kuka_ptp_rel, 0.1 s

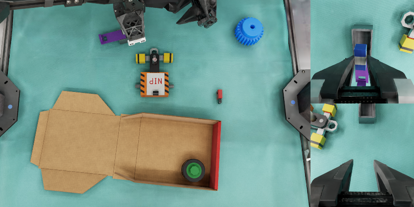R joints -50 24 19 63 47 -111, 260 -74 62, -20 67 -71, 96 28 -1, 31. L joints 26 26 0 7 62 7, 225 65 66, 11 3 -99, -95 -29 -11, 17. Camera -160 13 786, 22 -2 -98, -1 -100 2

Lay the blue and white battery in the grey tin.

R: GRIP(32.4)
L: PTP_REL {A1 -0.03, A2 0.51, A3 -0.47, A4 0.00, A5 -0.03, A6 -0.04}
L: GRIP(0.0)
